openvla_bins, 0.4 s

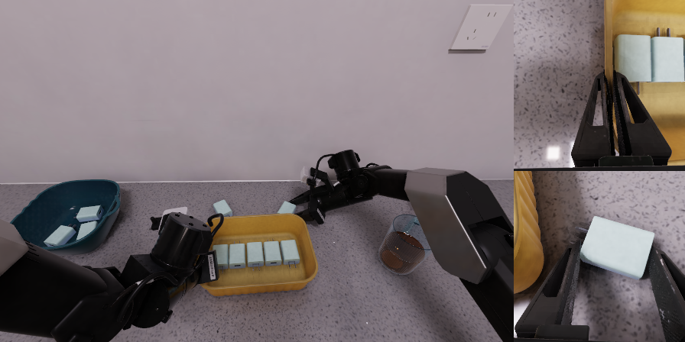R 93 104 608, -83 35 43, 18 -57 80, 52. L -115 175 454, 7 13 99, 98 -17 -4, 7. Camera 489, 0 -77 -64

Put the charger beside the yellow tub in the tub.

137 127 128 128 128 128 115 128 128 128 128 128 128 5
